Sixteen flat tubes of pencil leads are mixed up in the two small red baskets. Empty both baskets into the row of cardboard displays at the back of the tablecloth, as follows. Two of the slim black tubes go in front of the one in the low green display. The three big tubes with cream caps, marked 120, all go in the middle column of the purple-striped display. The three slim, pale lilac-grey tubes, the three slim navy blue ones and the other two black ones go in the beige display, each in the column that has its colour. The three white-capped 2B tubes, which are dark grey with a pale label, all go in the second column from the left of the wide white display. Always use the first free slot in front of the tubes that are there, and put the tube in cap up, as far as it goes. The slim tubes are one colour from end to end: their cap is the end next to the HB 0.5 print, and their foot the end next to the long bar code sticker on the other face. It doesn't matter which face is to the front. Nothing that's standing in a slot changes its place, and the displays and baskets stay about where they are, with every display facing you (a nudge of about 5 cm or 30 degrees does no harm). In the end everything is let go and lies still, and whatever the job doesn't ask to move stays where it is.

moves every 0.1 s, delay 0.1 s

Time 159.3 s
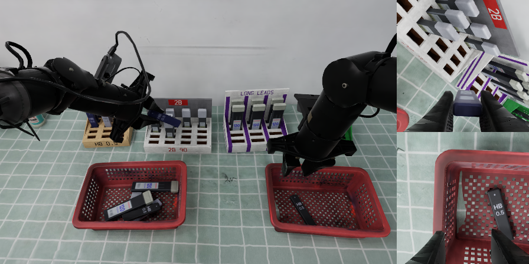C547 R543608322494600505600506507031 L473599358544576547557435551017

R525524481494480492500 L423507526510530547490
R514523489496490496500 L422504522506526544490
R508521495498495498500 L422501519504523542490
R505515498 L433501514501517535490
R504511498 L444502510500513528490
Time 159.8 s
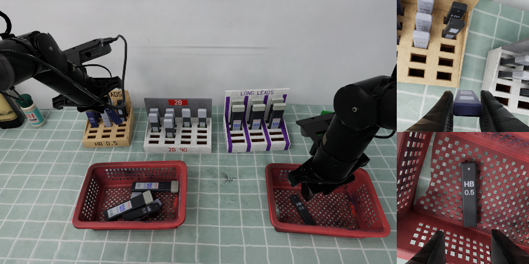C547 R551615315500600499596500530031 L441602368511589545597482513017

R504507498 L462511506500507517490
R504505498 L476518503500504510490
R505505498 L487519503500502504490
R505505497 L492517502
R504504498 L495509502
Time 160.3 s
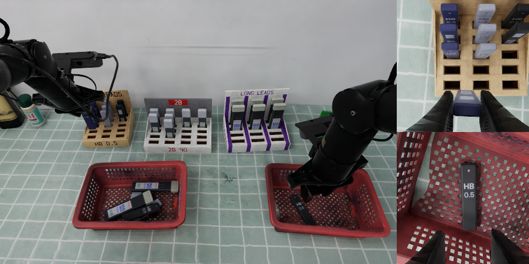C547 R552616316500600499595500530031 L429608369497590543600501504017

R502503498 L497503503
R501501499 L499499503
L500498503
L500498502
L500498502
L500498502
